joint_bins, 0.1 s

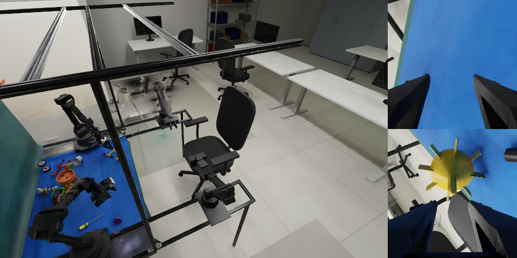R joints 46 -12 73 19 -28 92, -197 -230 90, -47 67 -58, 13 -59 -80, 29. L joints -17 -16 45 148 -59 -18, -163 229 137, -47 -9 -88, 83 30 -47, 40. Camera -346 1033 1182, -32 -70 -63, -91 42 0

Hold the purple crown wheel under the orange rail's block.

128 128 128 128 128 128 109 126 126 133 133 126 133 156
